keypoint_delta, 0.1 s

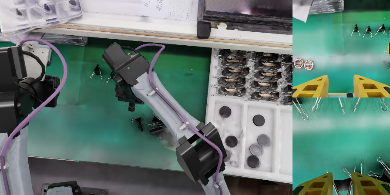R -41 951 268, -5 100 2, 99 5 -14, 18. L -241 737 241, 4 87 49, 99 1 -11, 25. Camera 1046, 0 96 27, 100 0 0

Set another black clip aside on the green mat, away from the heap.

R477477482474488527436493543 L500500500504500500495500501
